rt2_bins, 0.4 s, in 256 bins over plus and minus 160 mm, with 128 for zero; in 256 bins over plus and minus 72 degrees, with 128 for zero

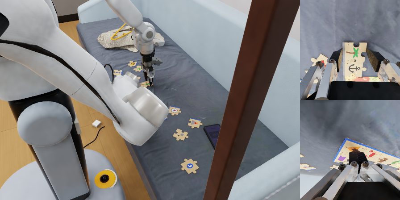R 397 84 11, 42 22 -88, -47 88 0, 0. L 509 347 16, 3 -1 -100, 4 -100 1, 52. Camera 81 -682 823, 30 70 -64, 92 -40 -1

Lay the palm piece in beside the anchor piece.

0 128 128 128 128 128 128 255 128 128 127 128 128 128 147
